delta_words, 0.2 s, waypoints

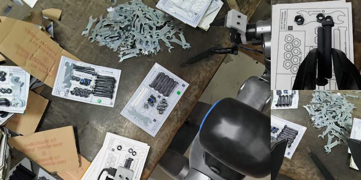R 234 755 312, -81 57 12, 19 6 98, 82. L -33 908 -103, 19 80 57, 95 1 -32, 20. Camera 968, 0 98 19, 100 0 0

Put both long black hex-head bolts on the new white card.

R right 0 L right 2 down 1 near 1 tipaway 0 close 20
